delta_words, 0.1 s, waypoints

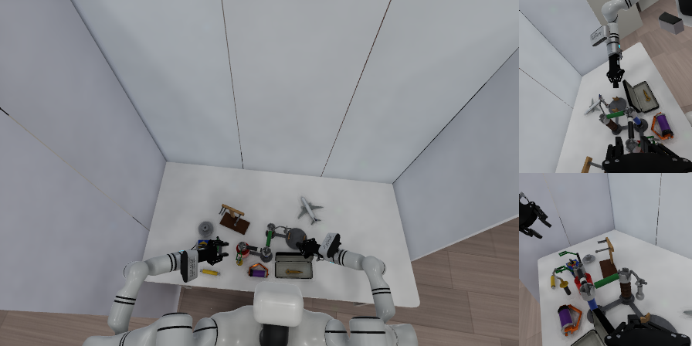R 149 1226 293, -72 59 37, 56 17 81, 0. L -143 1108 248, 75 58 32, -5 53 -84, 34. Camera 1349, -1 89 46, 100 1 0

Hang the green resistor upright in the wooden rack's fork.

R left 2 up 2 away 20 tipaway 4 ccw 4 tipleft 1 L right 40 away 30 tipaway 5 cw 4 tipleft 2 close 1
